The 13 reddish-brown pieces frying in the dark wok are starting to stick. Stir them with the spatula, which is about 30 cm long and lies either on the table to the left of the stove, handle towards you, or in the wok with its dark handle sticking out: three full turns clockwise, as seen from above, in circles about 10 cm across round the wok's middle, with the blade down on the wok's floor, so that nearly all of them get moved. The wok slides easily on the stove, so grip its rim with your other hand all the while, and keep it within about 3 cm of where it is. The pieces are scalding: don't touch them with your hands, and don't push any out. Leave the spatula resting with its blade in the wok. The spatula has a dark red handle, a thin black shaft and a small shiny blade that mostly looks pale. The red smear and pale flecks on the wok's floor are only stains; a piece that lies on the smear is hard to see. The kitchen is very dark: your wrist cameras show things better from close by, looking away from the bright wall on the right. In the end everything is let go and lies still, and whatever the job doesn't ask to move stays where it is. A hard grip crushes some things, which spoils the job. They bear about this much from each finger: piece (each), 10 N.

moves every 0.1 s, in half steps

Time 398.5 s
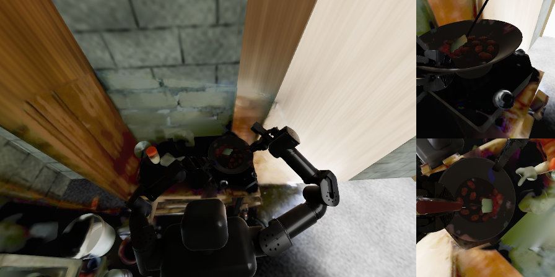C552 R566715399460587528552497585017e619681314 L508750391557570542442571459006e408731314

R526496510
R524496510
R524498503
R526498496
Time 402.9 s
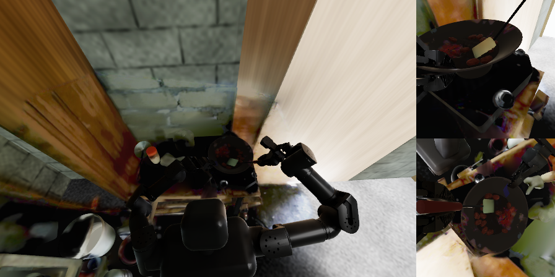C552 R573716375460588528553497585017e629684294 L508750391557570542442571459006e408731314

R489496496
R492496498
R494496498
R494496498
R495496496
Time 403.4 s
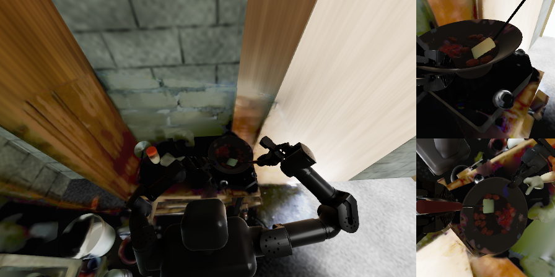C552 R572716375460588528553497585017e629684294 L508750391557570542442571459006e408731314

R497496497
R498496499
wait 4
R488502498
R477504499499500497490
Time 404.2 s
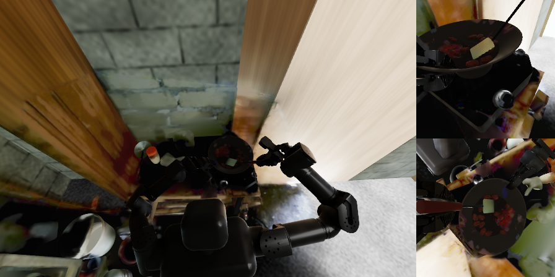C552 R570715375460587528553497585017e629684295 L508750391557570542442571459006e408731314

R471504499
R477502499
R482502509499500497490
R480502517
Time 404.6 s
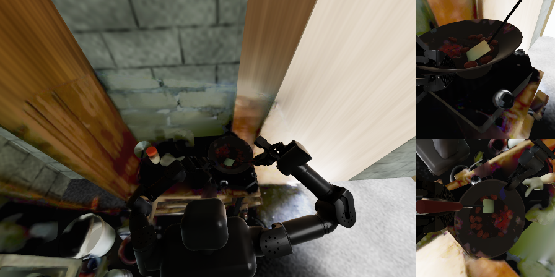C552 R566715376462588527552496585017e627682300 L508750391557570542442571459006e408731314

R477502520
R481502521
R481502521499500497490
R485502514
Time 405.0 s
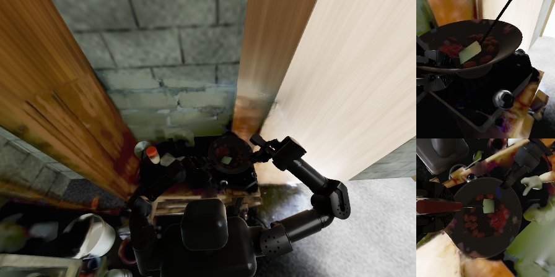C552 R562715380462589527552496585017e624680306 L508750391557570542442571459006e408731314

R491502516
R493504523496502499490
R491504529e485482521
R492504527e486480517
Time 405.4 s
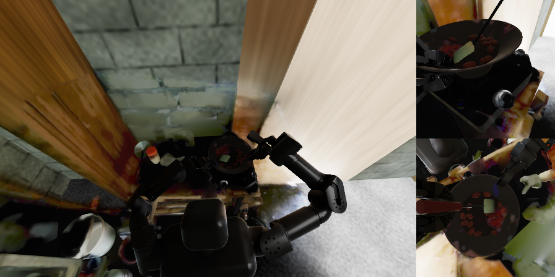C552 R560715385463589526552497585017e621678310 L508750391557570542442571459006e408731314

R496502528
R497502518
R503502518499500497490
R507500525
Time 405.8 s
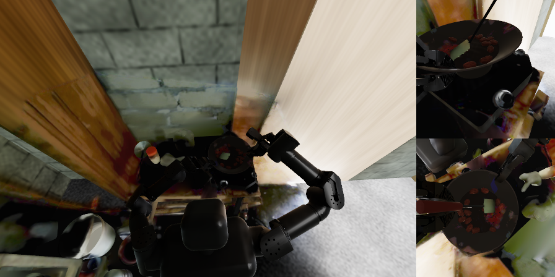C552 R559715389464589526552496585017e620677312 L508750391557570542442571459006e408731314

R506502527
R508502528499500497490
R508500528e486480510
R503502518e490480505
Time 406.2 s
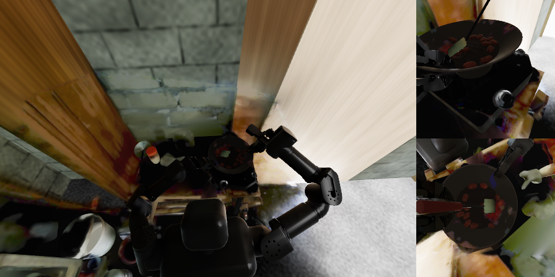C552 R561715394464590526552496586017e618674314 L508750391557570542442571459006e408731314

R514500515499502497490
R520500517
R523500520497502497490
R521500519
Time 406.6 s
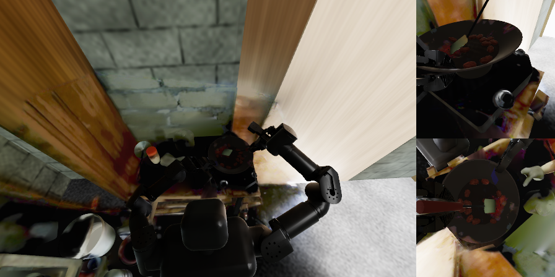C552 R564714398466591525552497585017e617673314 L508750391557570542442571459006e408731314

R519500519
R524502510
R528502504
R532502504
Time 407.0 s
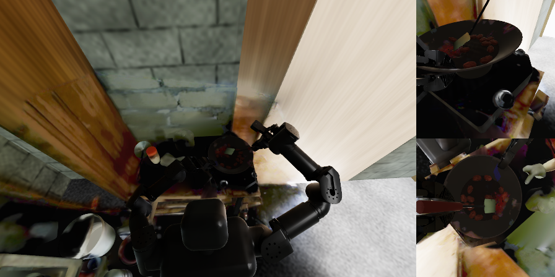C552 R569714400466591524552496585017e618673314 L508750391557570542442571459006e408731314

R532504504
R531504501
R529502494
R528502490
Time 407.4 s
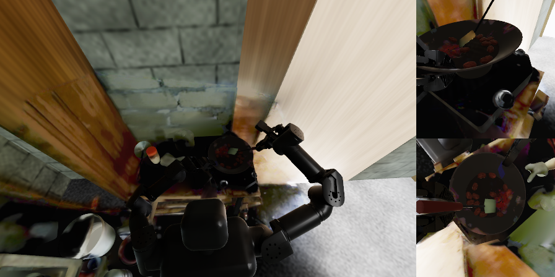C552 R575714399466591524552497585017e620674311 L508750391557570542442571459006e408731314

R526502489
R527504487
R527504487
R522502484
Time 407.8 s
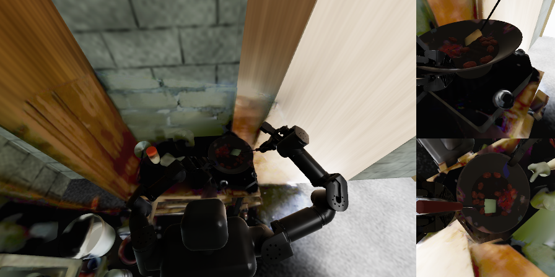C552 R580714397466591525552497585017e622676307 L508750391557570542442571459006e408731314

R519502479
R518502476
R520504477
R517504478
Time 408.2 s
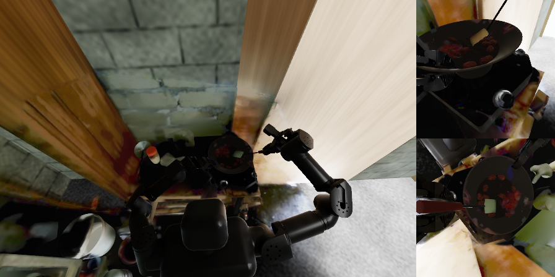C552 R584714392466591525552496585017e625678303 L508750391557570542442571459006e408731314

R511504476
R506504473
R505502470
R505502470
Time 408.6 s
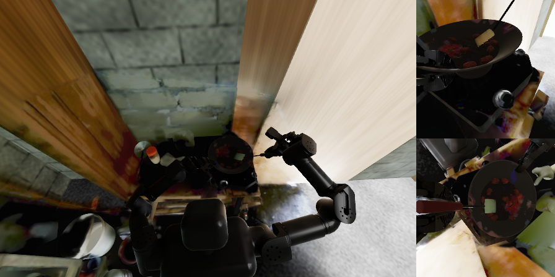C552 R585714386466591525552496585017e627680299 L508750391557570542442571459006e408731314

R504504472
R498504474
R491504474
R488502471
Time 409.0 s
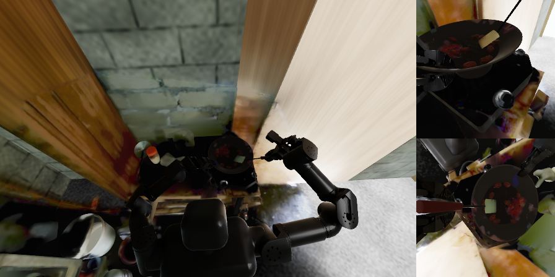C552 R585715381466591525553496585017e628682296 L508750391557570542442571459006e408731314

R488502471
R489502476
R483502480
R476502482
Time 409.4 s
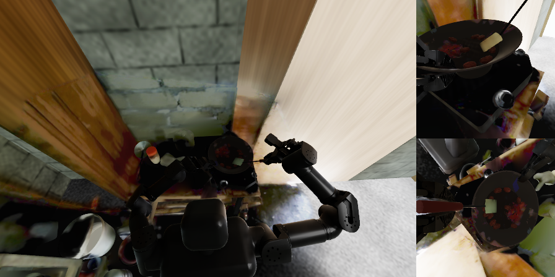C552 R582715376466591524553497585017e629683294 L508750391557570542442571459006e408731314

R474500484
R474500484
R477500487
R475500494
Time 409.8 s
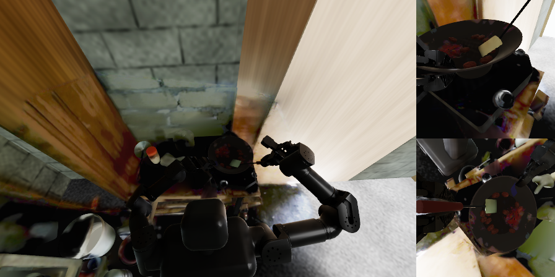C552 R577715374466591524553497585017e629682294 L508750391557570542442571459006e408731314

R471500499
R471500499
R473500500
R475500501
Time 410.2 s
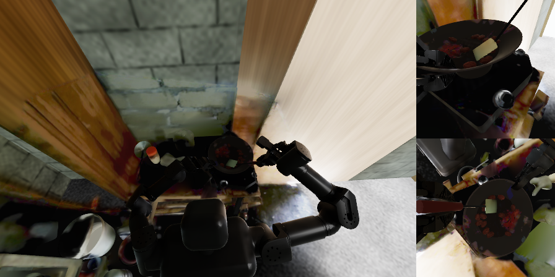C552 R571715373466591525552496585017e627679297 L508750391557570542442571459006e408731314

R475502507
R476502511
R477502514
R477500514
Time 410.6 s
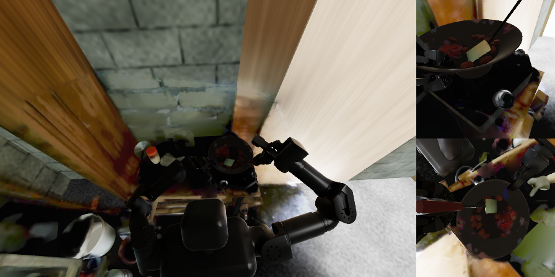C552 R565715375466591525552496585017e625676302 L508750391557570542442571459006e408731314

R477502514
R480502517
R483502522
R482502524
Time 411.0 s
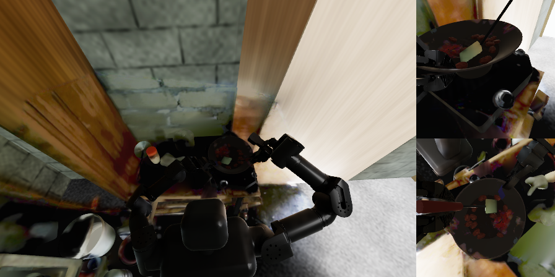C552 R561715379466591525552496585017e622674306 L508750391557570542442571459006e408731314

R482502524
R485502522
R489502524e488480511
R494502527e489478509
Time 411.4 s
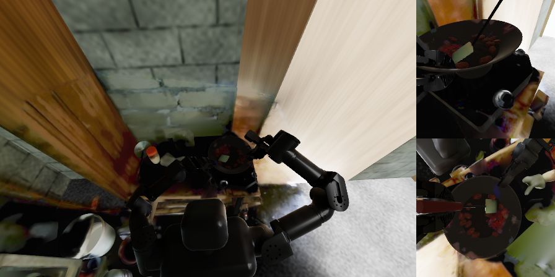C552 R558715384466591524552497585017e620671310 L508750391557570542442571459006e408731314

R501502530
R497502529
R496502526
R504504526
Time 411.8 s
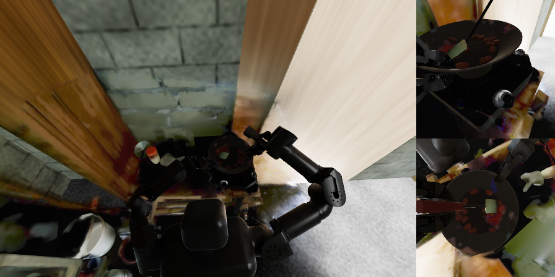C552 R558714390466591525552496585017e617669312 L508750391557570542442571459006e408731314

R511506526
R513506527
R513506527
R513506525e492486504
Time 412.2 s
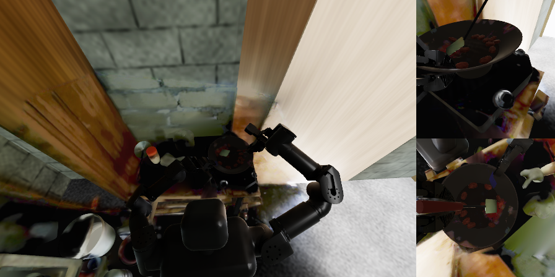C552 R560715395466591525552496585017e616669314 L508750391557570542442571459006e408731314

R519506520e496488499
R526500516
R527502515
R527502515
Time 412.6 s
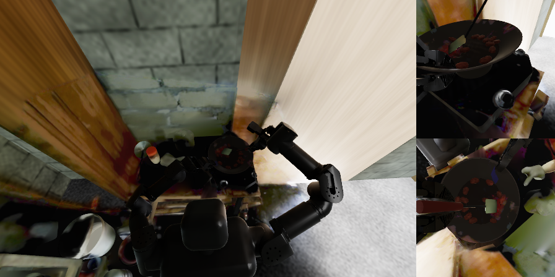C552 R564715399466591524552496585017e616667313 L508750391557570542442571459006e408731314

R527504515
R529502509
R530502503
R531502501
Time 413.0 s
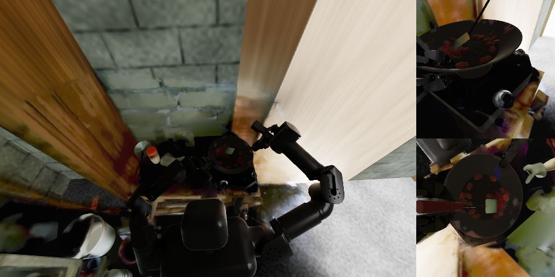C552 R570715400466591524552497585017e617668312 L508750391557570542442571459006e408731314

R532502499
R531502501
R528504496
R528504490
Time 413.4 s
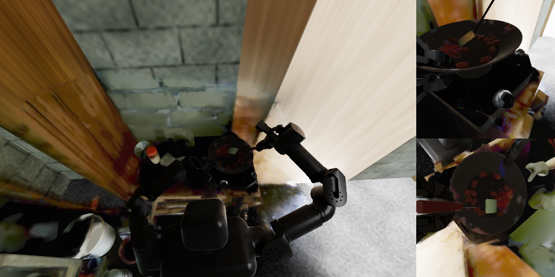C552 R576715400466591525552497585017e619670309 L508750391557570542442571459006e408731314

R528502485
R527502487
R524502489
R522504484
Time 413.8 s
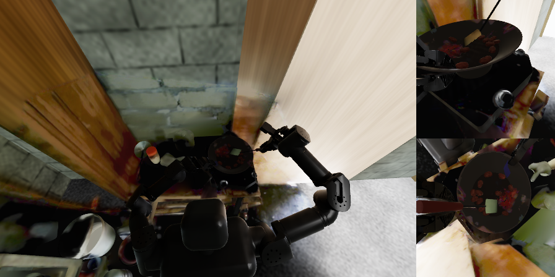C552 R581715397466591525552497585017e622672306 L508750391557570542442571459006e408731314

R519502479
R520502477
R520502477
R517504478
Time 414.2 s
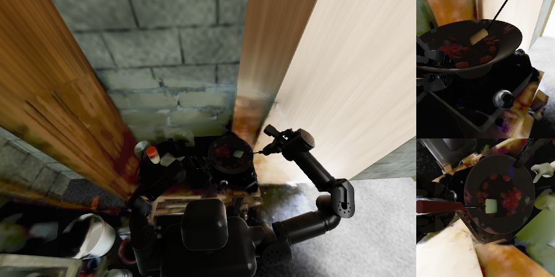C552 R585715392466591525552496585017e625675301 L508750391557570542442571459006e408731314

R511504476
R509504471
R507504471
R507504471
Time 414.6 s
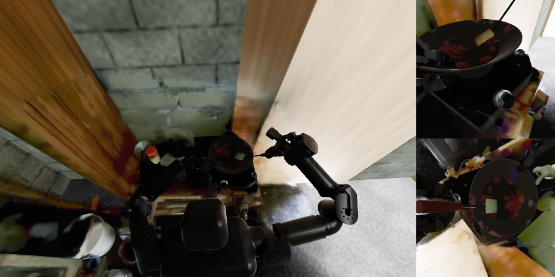C552 R587715387466591525552496585017e627678297 L508750391557570542442571459006e408731314

R506502473
R500502473
R492502472
R490502472
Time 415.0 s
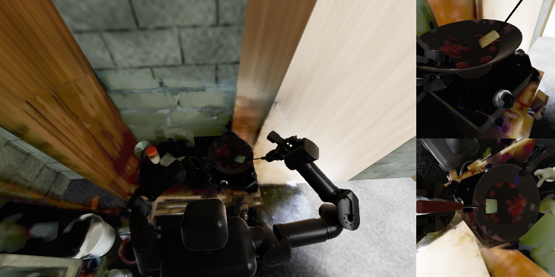C552 R586716381466591524553497585017e629682294 L508750391557570542442571459006e408731314

R490502472
R491502474
R484502478
R478502483
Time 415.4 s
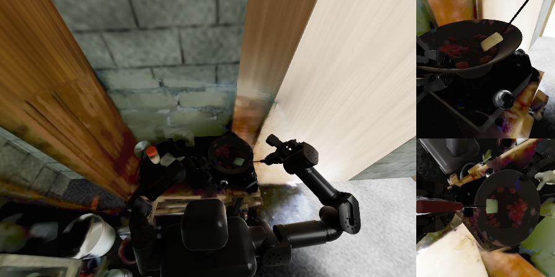C552 R584716376466591524553497585017e629683292 L508750391557570542442571459006e408731314

R476500484
R476500484
R478500485
R476500490
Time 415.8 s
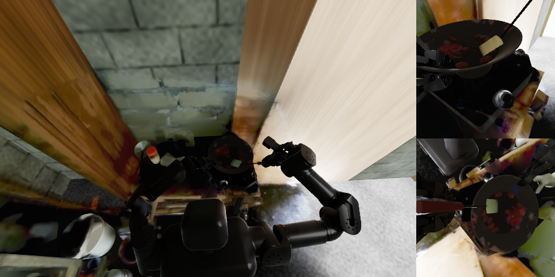C552 R579716373466591524553497585017e629682293 L508750391557570542442571459006e408731314

R474500496
R473500498
R471500497
R473500498
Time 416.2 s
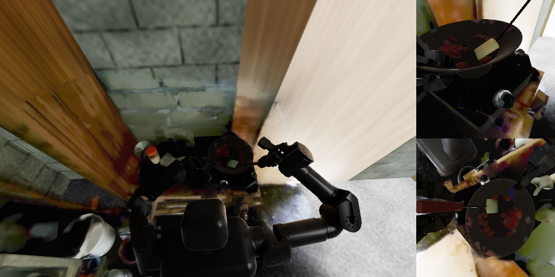C552 R573716372466591525552497585017e628679295 L508750391557570542442571459006e408731314

R475500505
R476502509
R476502511
R476502511
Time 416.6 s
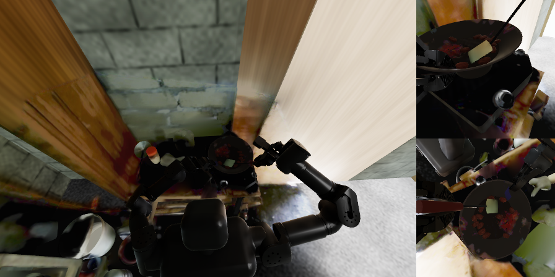C552 R567716374466591525552496585017e626675298 L508750391557570542442571459006e408731314

R477502512
R481500515
R481500519
R481502521
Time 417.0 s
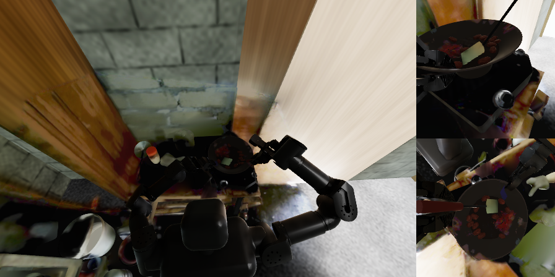C552 R563716377466591525552496585017e624672302 L508750391557570542442571459006e408731314

R481502521
R481502521
R497510516503500505490
R511520512506500508490
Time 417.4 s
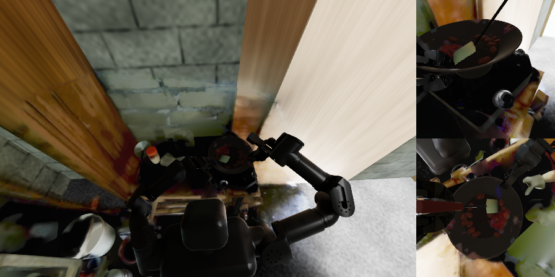C552 R561717381464589526552496585017e623672304 L508750391557570542442571459006e408731314

R520526508505502510490
R519526508505500510490
R517526505505500510490
R512520502503500505490
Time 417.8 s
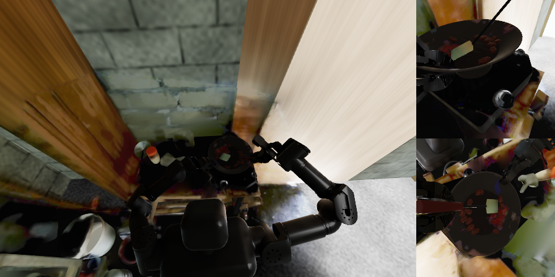C552 R564721383458585531553496585017e627679298 L508750391557570542442571459006e408731314

R512522502503500505490
R512524502505500510490
R516530501505502512490
R516530501505500510490
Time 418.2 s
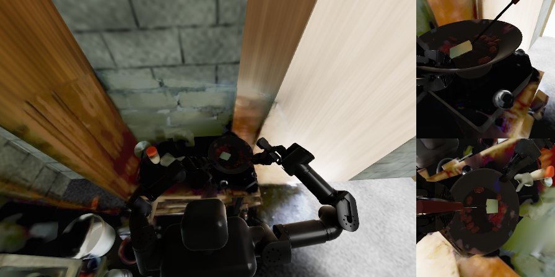C552 R567725384452581535553495585017e629685293 L508750391557570542442571459006e408731314

R516530501503500509490
R509522499500500506490
R509522499503500505490
R512524502506500508490
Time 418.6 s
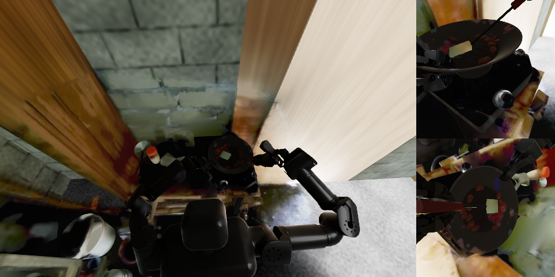C552 R569728385448577537553495585017e631690288 L508750391557570542442571459006e408731314

R513530498503500509490
R511528497503500509490
R511524499504500508490
R509522499502500507490
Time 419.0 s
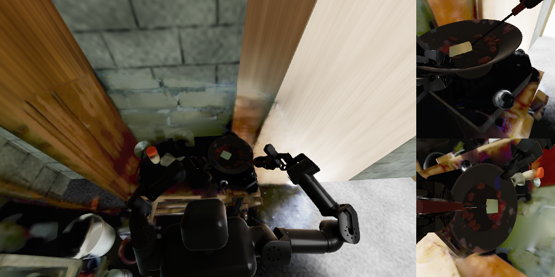C552 R571732385443572540553495585017e632696283 L508750391557570542442571459006e408731314

R507518498501500504490
R508518500501502504490
R508518500503502505490
R508518500503500505490
